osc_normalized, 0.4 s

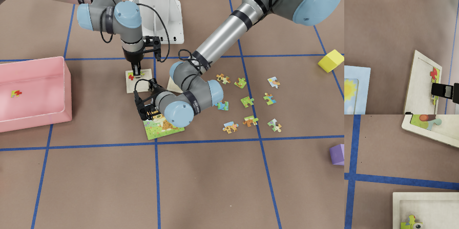R 292 -78 18, 0 0 -100, 100 8 0, 27. L 374 -22 17, -68 -29 -67, -62 -26 74, 0. Camera 849 2 815, -41 6 -91, 6 100 4

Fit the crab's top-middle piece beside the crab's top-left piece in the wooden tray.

[0.000, 0.000, 0.000, 0.000, 0.000, 0.000, 0.10, 0.000, 0.000, 0.000, 0.000, 0.000, 0.000, 1.00]
